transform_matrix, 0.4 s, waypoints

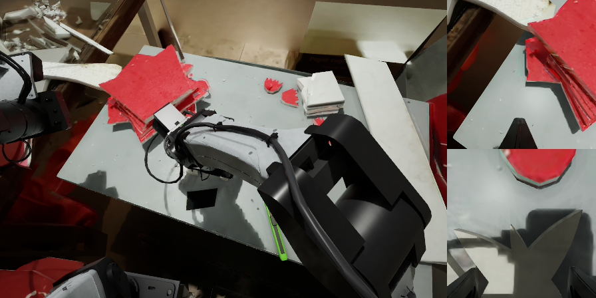R 312 94 17, 36 -6 -93, -13 -99 2, 66. L 294 391 203, 65 27 -72, 38 -93 0, 0. Camera 54 0 566, 47 13 -87, 15 -99 -7
right matrix: 0.923 -0.129 0.362 0.312 -0.115 -0.991 -0.062 0.094 0.367 0.016 -0.930 0.017; gripper: 0.066
left matrix: 0.665 0.375 0.645 0.294 0.266 -0.927 0.265 0.391 0.698 -0.005 -0.716 0.203; gripper: 0.000

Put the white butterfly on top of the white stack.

right matrix: 0.924 -0.129 0.361 0.311 -0.114 -0.991 -0.064 0.093 0.366 0.017 -0.930 0.017; gripper: 0.056
left matrix: 0.666 0.374 0.645 0.294 0.264 -0.927 0.264 0.391 0.697 -0.005 -0.717 0.203
